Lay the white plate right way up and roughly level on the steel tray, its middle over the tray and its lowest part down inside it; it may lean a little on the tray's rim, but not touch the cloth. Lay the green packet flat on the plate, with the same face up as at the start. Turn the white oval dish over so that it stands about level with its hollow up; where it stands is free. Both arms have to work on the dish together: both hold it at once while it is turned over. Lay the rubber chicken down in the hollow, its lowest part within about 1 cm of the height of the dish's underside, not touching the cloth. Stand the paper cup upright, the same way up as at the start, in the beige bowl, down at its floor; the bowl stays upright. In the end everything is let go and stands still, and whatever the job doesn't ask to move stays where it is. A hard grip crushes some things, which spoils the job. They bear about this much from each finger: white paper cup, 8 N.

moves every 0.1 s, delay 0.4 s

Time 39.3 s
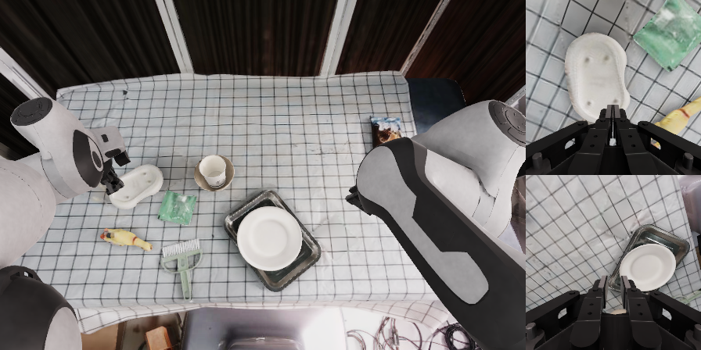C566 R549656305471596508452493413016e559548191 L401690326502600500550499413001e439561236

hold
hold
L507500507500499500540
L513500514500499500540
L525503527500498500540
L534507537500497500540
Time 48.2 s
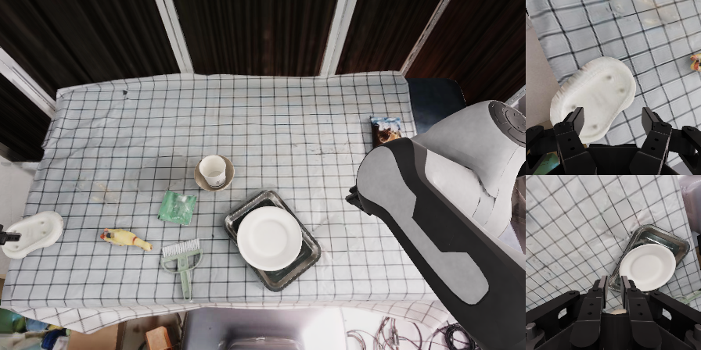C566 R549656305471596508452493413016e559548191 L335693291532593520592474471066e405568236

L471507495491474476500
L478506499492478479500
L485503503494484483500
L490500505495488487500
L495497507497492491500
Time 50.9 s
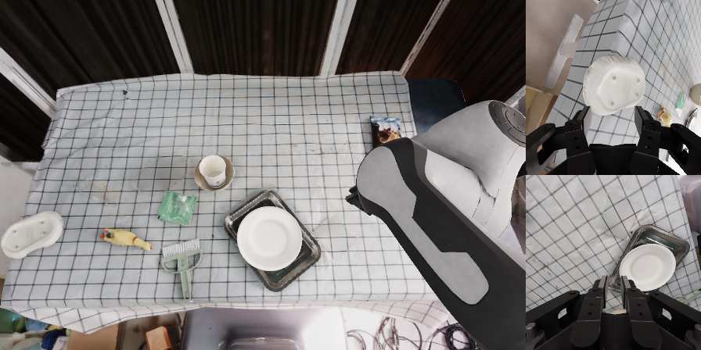C566 R549656305471596508452493413016e559548191 L316696282561570538560428536047e377592235

L512528521509502486500
L516512524504502494500
L518498524
L512483517
L506476510500501501500
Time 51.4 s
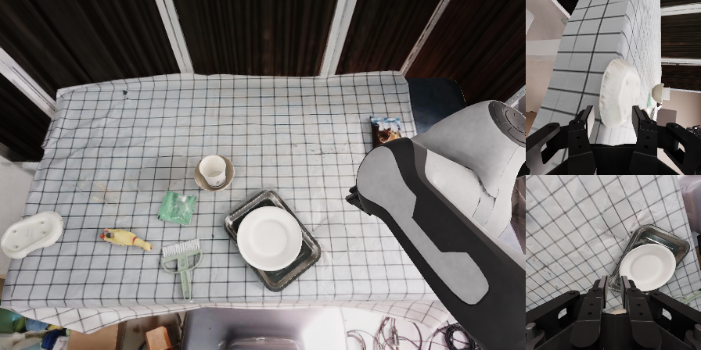C566 R549656305471596508452493413016e559548191 L316712282577537552531407521044e361618227

L502469503501500498500
L502464499503500495500
L504457497506501489500
L504452498509502485500
L507448501509504484500
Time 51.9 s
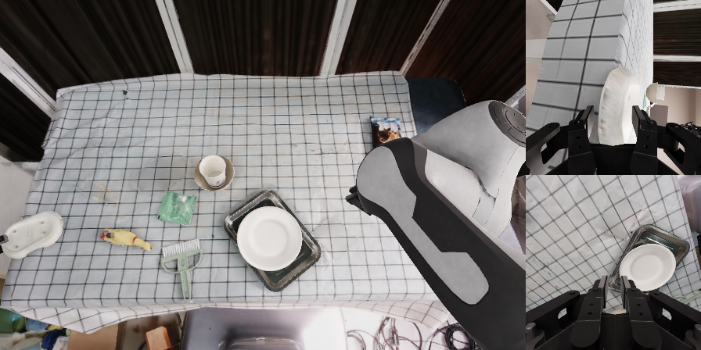C566 R549656305471596508452493413016e559548191 L321713290580532550528405516044e361624228

L508448503508505486500
L512452507505506491500
L517455511502506496500
L521460513501504499500
L524461513
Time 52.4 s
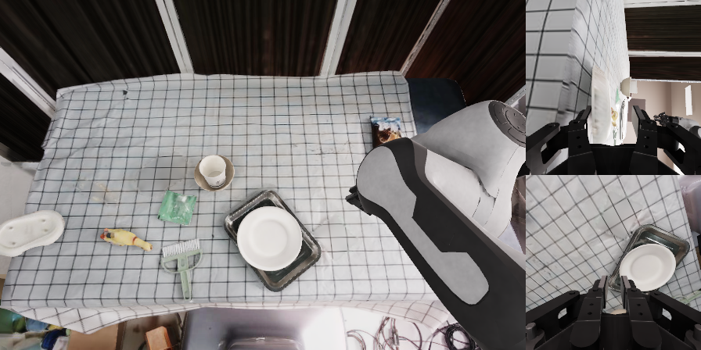C566 R549656305471596508452493413016e559548191 L324697289586516549514401508044e360623225

L523467510
L522473506
L516483501
L511492499
L507497497
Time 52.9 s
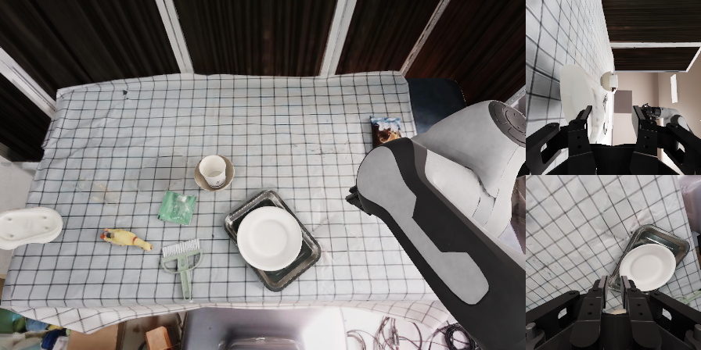C566 R549656305471596508452493413016e559548191 L328684293589509544508400503044e361619226

L506500497
L505500498
L504499498
L504498498
L505499498
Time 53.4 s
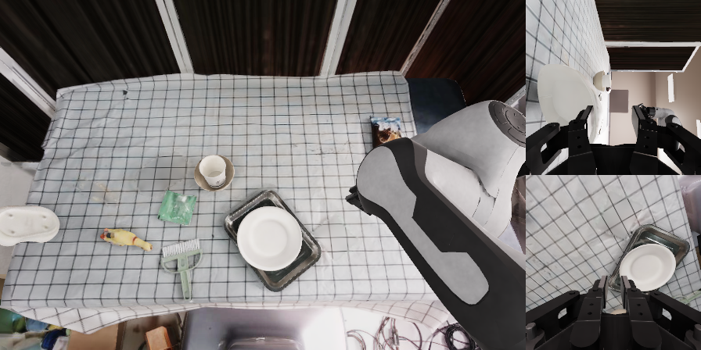C566 R549656305471596508452493413016e559548191 L332678295590507544507400503044e363611227

L505500498
L504502498
L502503499
L500503499
L498503500
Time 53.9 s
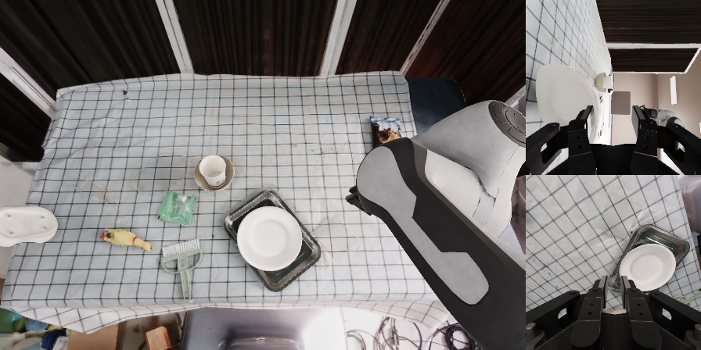C566 R549656305471596508452493413016e559548191 L332678295589509545509400503044e364609227

L498502500
L498502500
L498502500
L498501500
L498501500
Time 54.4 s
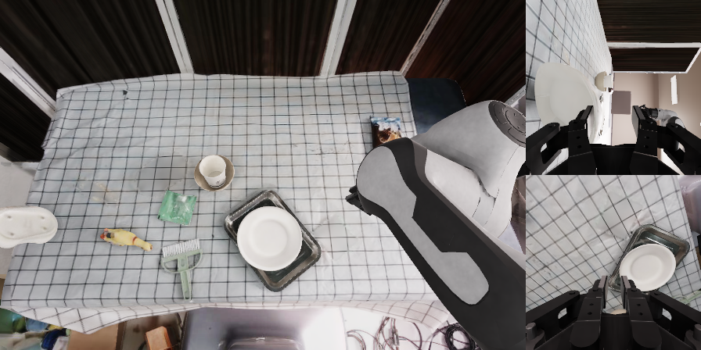C566 R549656305471596508452493413016e559548191 L333678294589510545509400504044e364607227

L498501500
L498501500
L498501500
L498501500
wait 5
L501498499
L501498499
R500500500500500500524 L501498499500501499460
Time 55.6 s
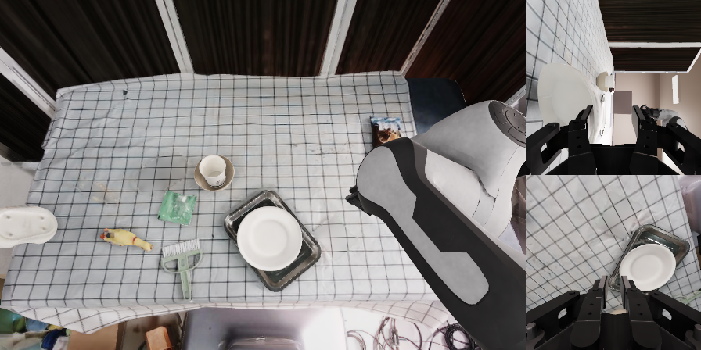C566 R549656305471596508452493413016e559548191 L333679295589510545509401504044e364608227

R500500500500500500524 L501498500500500499460
R500500500500500500523 L500499500500500499460
R500500500500500500512 L500500501499500500472
L500500501499500500487
L500500501499500500494
L500500501499500500494
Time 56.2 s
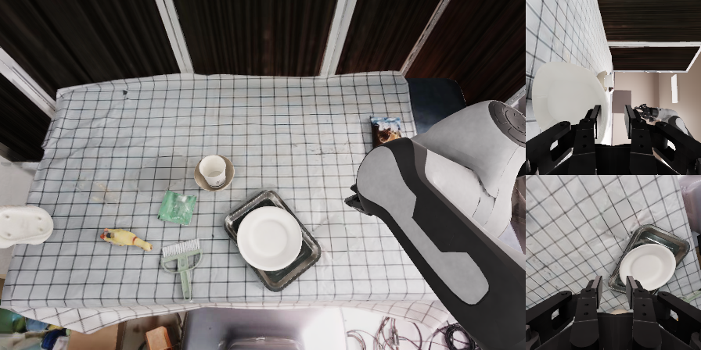C566 R549656305471596508452493413034e559548191 L333678294589510544509400503020e364608227

L500500501499500500494
hold
hold
hold
hold
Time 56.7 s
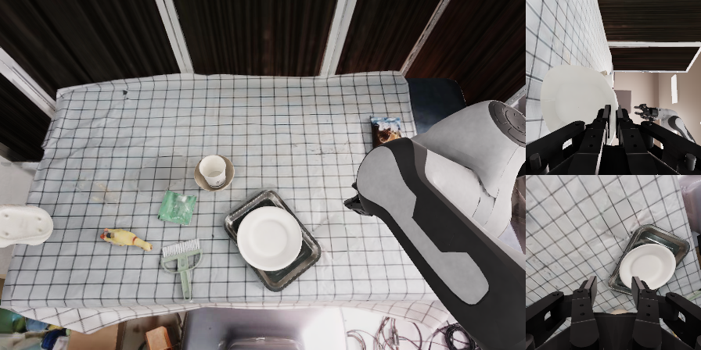C566 R549656305471596508452493413040e559548191 L333678294589510544509400504006e364608227

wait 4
L500491500
L500482500
R499500499498498503500 L501472500501501500494
R497500499496496505500 L503464499502502499494
R488501497491490513500 L513461497507508498494
R481502498487485519500 L523463494512514497494
R466505501483480526500 L540468491518520495494
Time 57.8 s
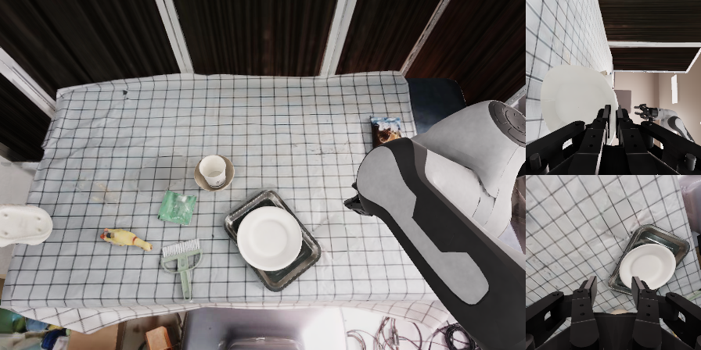C566 R549656305471595508452493413040e559548192 L333677295589510544509400504006e364608227

R454510506480477531500 L552474489523525493494
R442516508478475534500 L564481488526527491494
R434520509478474536500 L572486488527528489494
R429523508479475538500 L578490488528527486494
R426523507479476538500 L582492487528526483494
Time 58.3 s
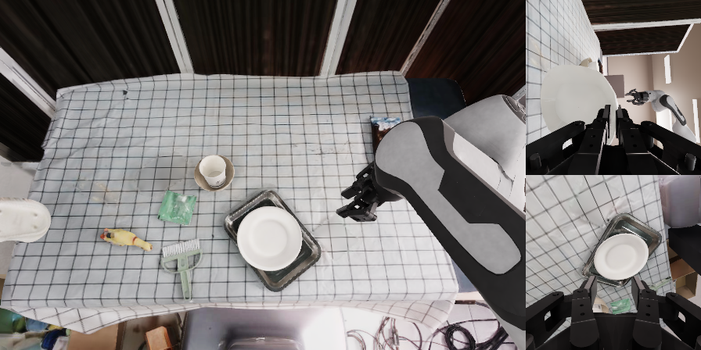C566 R542654299453588493469476408040e560549197 L340665293595503530505400493006e365606228

R425521505480478539500 L584493486528525480494
R425519503481479540500 L584493484527524478494
R425517502482481541500 L584492482526523476494
R425517500483483541500 L584491481526522475494
R427516500483485541500 L582491480525522473494
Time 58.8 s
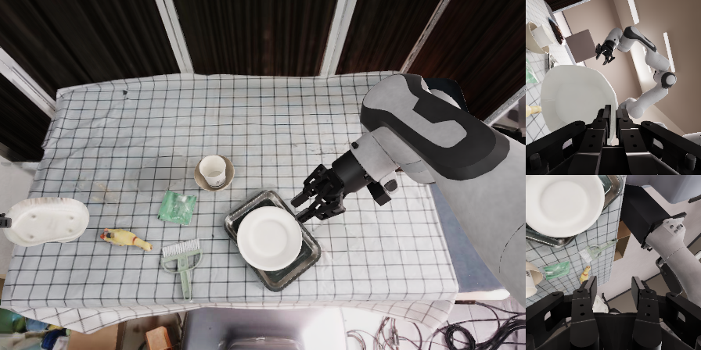C566 R516657296426552457515450415040e561557225 L366662290599485491483409462006e370606236

R429515499483487542500 L580491480524522471494
R438514499484489539500 L569492481520520471494
R446513499485491535500 L559493482518519471494
R460512500489493525500 L542495485513515474494
R471509501493495516500 L528497487510512476494
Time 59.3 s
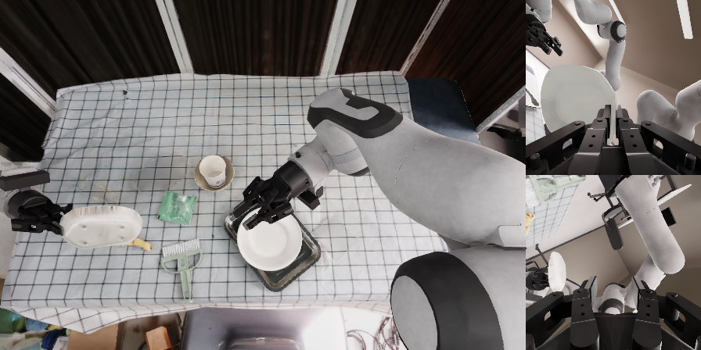C566 R486660291423501436556453432040e558577251 L396662287583469453446435447006e378606246

R483506502496496509500 L514499490507508481494
R492502503498497505500 L505499492505506485494
R498501504499498503500 L500499494503503489494
R501502504 L498499496501501493494
R502504503 L498499497501500495494
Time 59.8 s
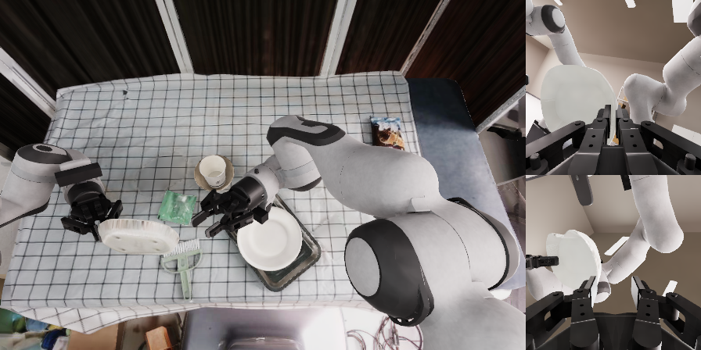C566 R466663288434466433575467443040e554599265 L417660284558461429419466453006e385607253

R503505502 L498498497500500495494
R503505502498498501500 L498498497500500496494
R503505502498498501500 L499499498500500496494
R502505502
R502506502
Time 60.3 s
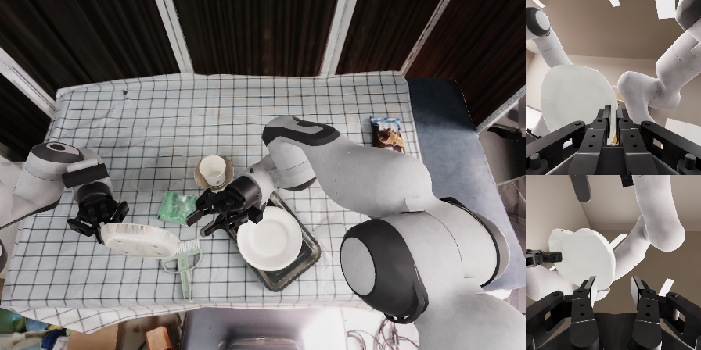C566 R465662288435465432576469443040e553601266 L418660283552459425415474455006e386610254

R501506502
R500505501
R499502500
hold
R499498499
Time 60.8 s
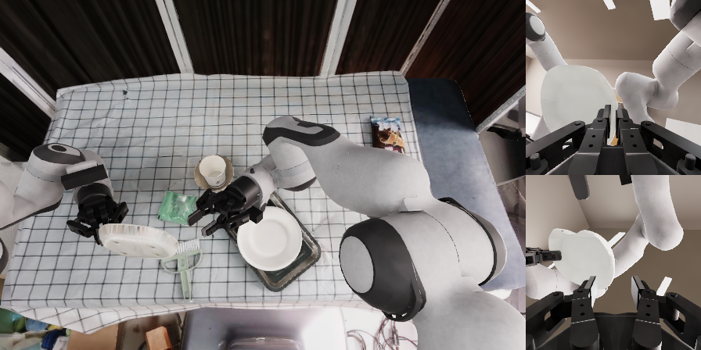C566 R465662288436463433577470444040e553603266 L418660282551457426414477455006e386610255

R500498499
R501498499
R502499499
R502499499
R502499499
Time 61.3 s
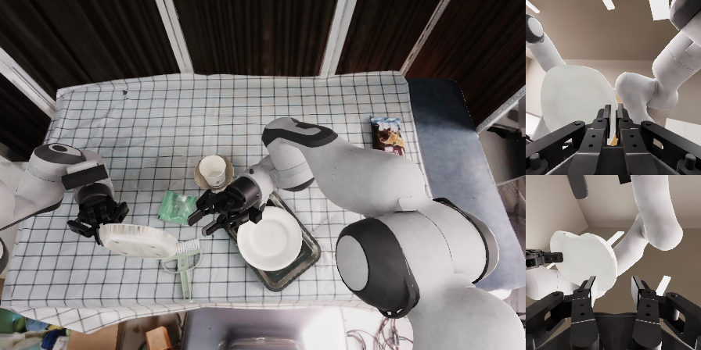C566 R465663289437462432577469445040e552604267 L418660282550456425414477455006e386610255

R502499499
R501498498
R501498498
R497496494504500499500
R493493491508501498500
R487491484514501496500
R481491478520503495500
R478491472518503496500
R477492469514502498500
R481495470509501499500
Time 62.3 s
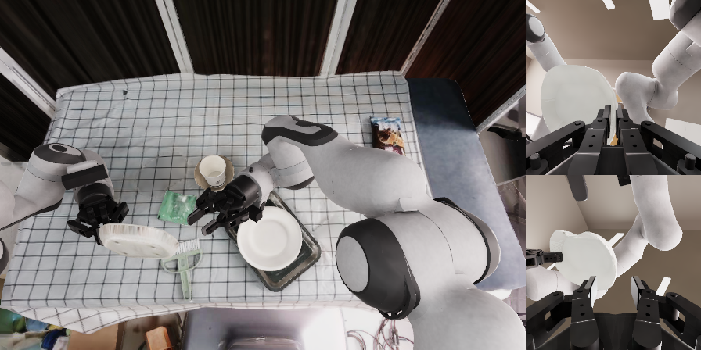C566 R465662289437465431577469444040e552603266 L418660282551457425414477455006e386610255

R484499473506502500500
R488503479503502501500
R491504484502503501500
R494504490502503501500
R495503493502503501500
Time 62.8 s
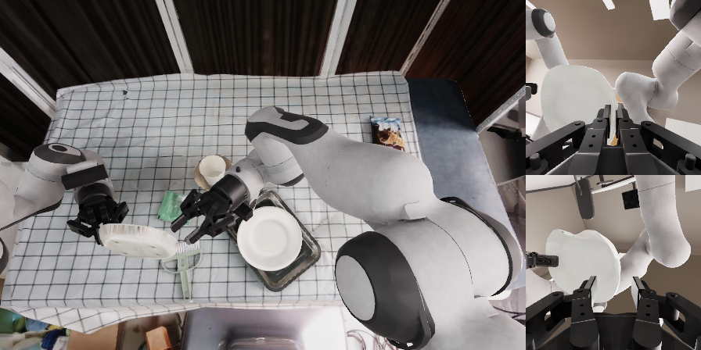C566 R457658283436478427576475440040e549592261 L418660282551457425414477455006e386610255

R496502495502503501500
R496501495502503501500
R496501495502503501500
R496501495502503501500
R496500496502503502500
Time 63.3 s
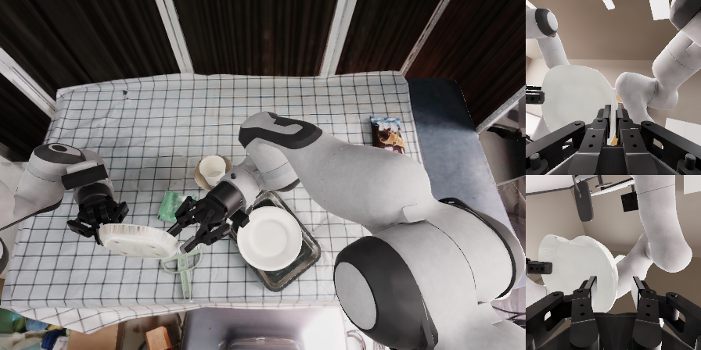C566 R456658279436479426577475441040e548590260 L418660282551457425414477455006e386610255

R497499497501503501500
R498498500
hold
R500499502
R501500502
R501500502
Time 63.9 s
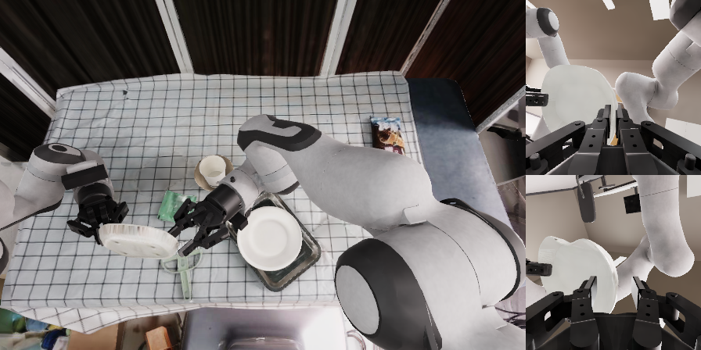C566 R455659277435481427576477439040e548588259 L418660282551457425414477455006e386610255

hold
hold
hold
hold
hold
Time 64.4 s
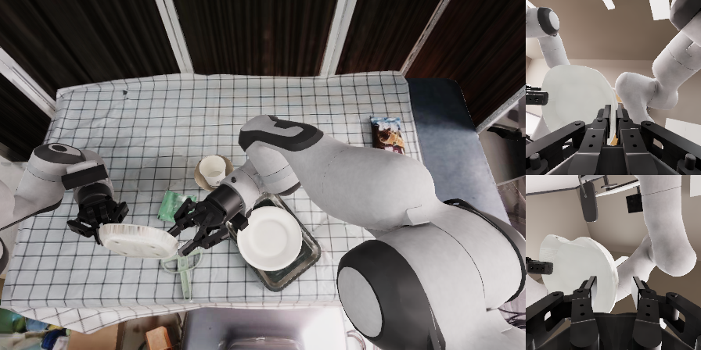C566 R455659278434481428575477438040e548588258 L418660282551457425414477455006e386610255

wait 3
R500501501500499501460
R500501501500499501460
R500501501500499501460
R500501501500499501475
R500501500500499501489
R501501500500499501493
R501501500500499501493
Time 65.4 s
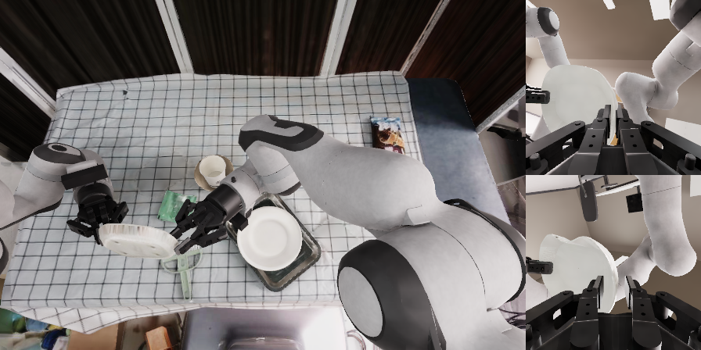C566 R455658278434480428575477437018e548588258 L418660282551457425414477455006e386610255

R501501500500499501493
hold
hold
hold
hold
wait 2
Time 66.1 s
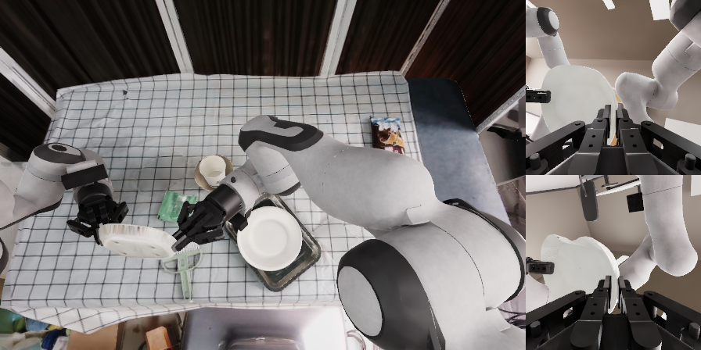C566 R454659278433480428575477437007e548588259 L418660282550457425414477455006e386610255

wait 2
R508501505503500500493 L508501505503500501494
R515503510506501501493 L515502511506501501494
R529506521512501501493 L529503523512501502494
R540509530516502502493 L540505533517502502494
R549511538520503502493 L549506541522503503494
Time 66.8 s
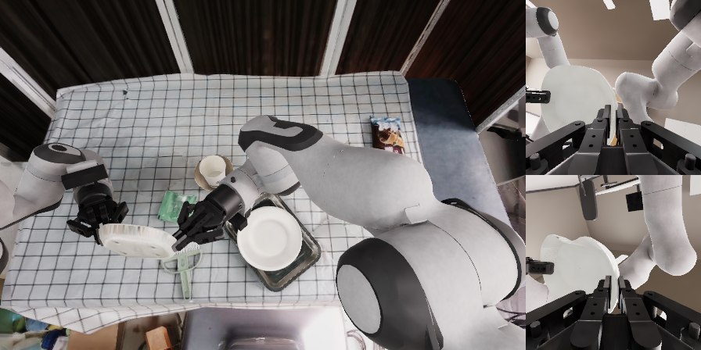C566 R455659278434480428575477438007e549589259 L418660282550457425414477455006e386610255

R552512542522503502493 L552507545524503503494
R552513543524503502493 L552509545526503502494
R549515542525502501493 L549511544527503501494
R546516542526502500493 L546514542527502501494
R545516542526501500493 L544515542528502500494
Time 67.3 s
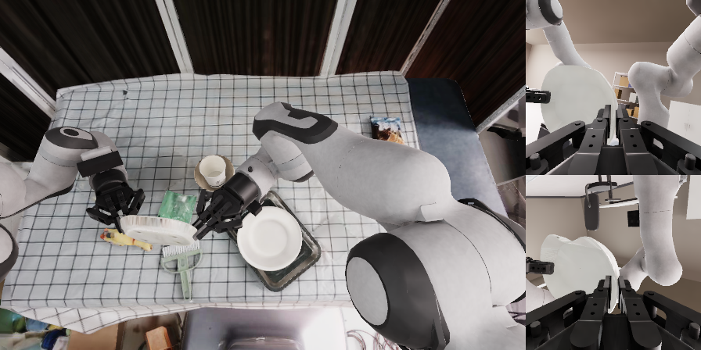C566 R466662286434490425575491435007e552589260 L429661290551471419414481452006e391609258

R544517542527501499493 L544518542528501499494
R544518543527501498493 L544519542529501499494
R545519543528502497493 L545521542530502498494
R546518543529502496493 L545522543530502497494
R546518542530503495493 L545524543531502496494
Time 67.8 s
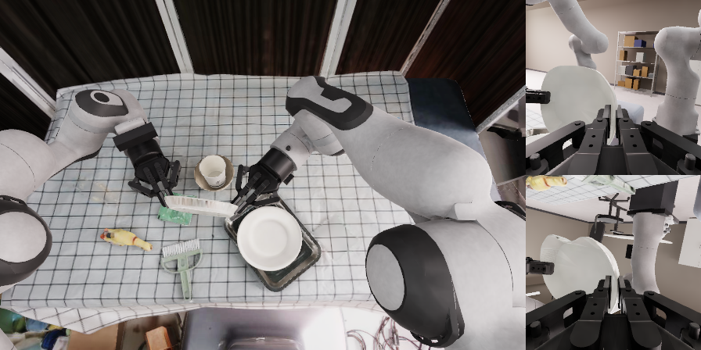C566 R486668302433512427574515435007e558589260 L449665306551500414414495450006e403608264

R546517542531503494493 L546524543531503495494
R546515540532504493493 L546525543532504493494
R546514538532504492493 L545525543532504493494
R545514535533505491493 L545526542533505492494
R544515532533506491493 L544527540533506492494
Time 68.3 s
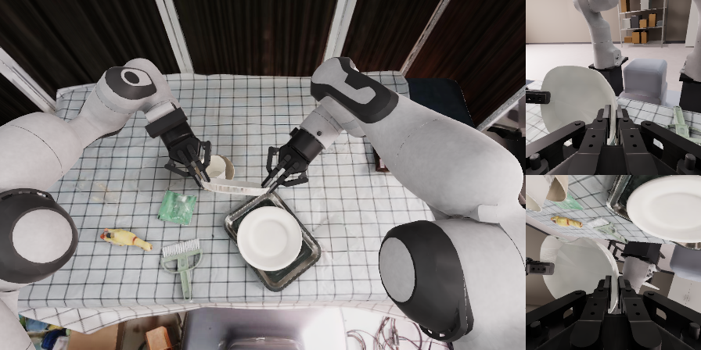C566 R504677318433538436574536443007e562589260 L467672321551530419414515451006e412607267

R543517527534508490493 L543529538533508491494
R543519523534508490493 L544531536533509491494
R541522519535509490493 L542533534534509491494
R540525516536510491493 L541534532535510492494
R533527510534510492493 L535535526533509493494
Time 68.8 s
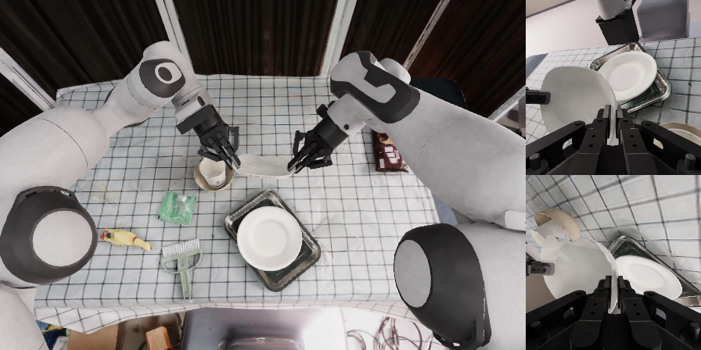C566 R521685336435565460576551459007e565584257 L484682338552557437415539465006e420606269

R528528504531510493493 L530534520530509493494
R519526498520508495493 L521532511520507495494
R513525494511506496493 L514530504510505497494
R508521493505504498493 L509526501504503498494
R505520496503504498493 L506525503502502499494
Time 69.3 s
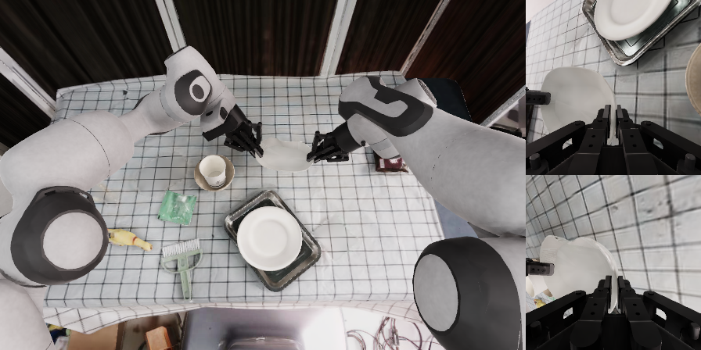C566 R535697349441580498579558478007e566578252 L498696353554575463418556494006e424606269

R503520497502504499493 L504524504
R503519498502504499493 L504523505
R504513499502504499493 L505517505
R504507500502504499493 L505512507
R505503501502504500493 L506507507
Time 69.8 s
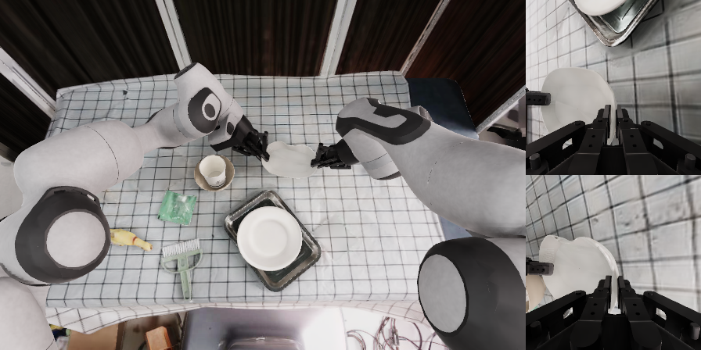C566 R539706348443582509580558483007e567578252 L502705354555578470419559504006e424607270

R504500501502504500493 L505505508
R504500501502504500493 L505504508
R504500501502504500493 L505504508
R504500500502504500493 L505505507
R503500498501503499493 L504505504
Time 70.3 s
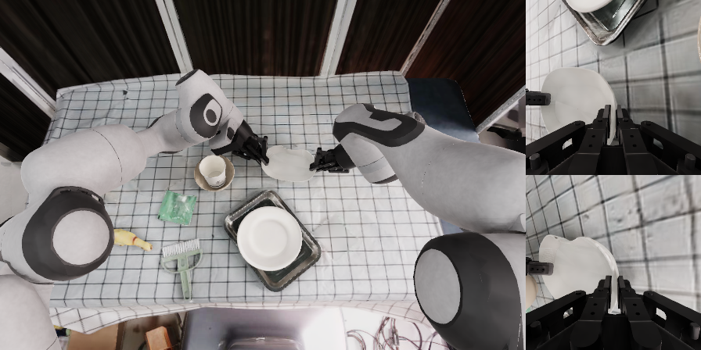C566 R539710347443582509580557483007e568580253 L502709353555578469419559504006e424609270

R501500497 L502504502
R499499497 L500503500
R498497497
R498496498 L498499501
R498496498 L498498501
